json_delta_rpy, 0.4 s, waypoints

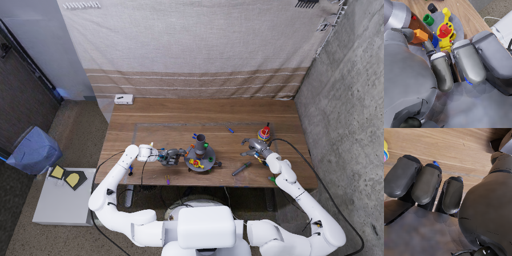R 491 -257 209, 8 45 -89, -96 28 5, 58, tips -56 -131 234, -56 -199 235, -22 -142 136, 2 -144 130, 17 -149 127. L 473 88 202, -5 -100 -4, -10 5 -99, 13, tips -68 159 211, -68 182 214, -40 150 120, -16 154 117, 1 158 112. Camera -108 40 1402, 54 1 -84, -1 -100 -2

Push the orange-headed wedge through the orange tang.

{"right": {"position": {"x": 0.2, "y": -0.2, "z": 0.1}, "rotation": {"roll": 0.1, "pitch": 0.0, "yaw": 0.0}, "grip": 0.63, "thumb": {"thumb_x": 0.0, "thumb_y": -0.6, "thumb_z": 0.0}, "index": {"index_x": 0.3, "index_y": 0.5, "index_z": 0.0}, "ring": {"ring_x": 0.1, "ring_y": 0.1, "ring_z": 0.2}}, "left": {"position": {"x": 2.3, "y": -0.6, "z": -0.5}, "rotation": {"roll": 0.3, "pitch": -0.4, "yaw": 1.9}, "grip": 0.00, "thumb": {"thumb_x": -0.1, "thumb_y": -0.2, "thumb_z": 0.1}, "index": {"index_x": 0.0, "index_y": -0.1, "index_z": 0.0}, "little": {"little_x": 0.0, "little_y": -0.1, "little_z": 0.2}}}
